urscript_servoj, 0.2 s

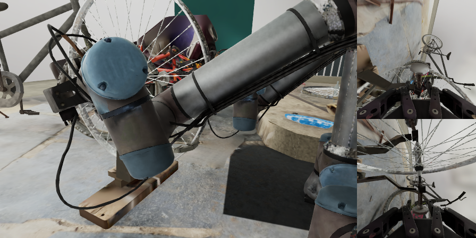R joints 94 -88 135 -225 -87 95, 545 -2 399, 99 10 -4, 5 -7 100, 48. L joints 110 -84 117 -192 -136 92, 566 325 402, 85 -46 -26, 34 11 93, 49. Camera 94 660 501, 51 -81 -30, -84 -54 0
servoj([1.6333, -1.5327, 2.3485, -3.9190, -1.5189, 1.6587]) # right
rq_move(114) # right
servoj([1.9233, -1.4582, 2.0436, -3.3437, -2.3763, 1.6040]) # left
rq_move(113) # left

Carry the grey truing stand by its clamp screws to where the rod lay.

halt
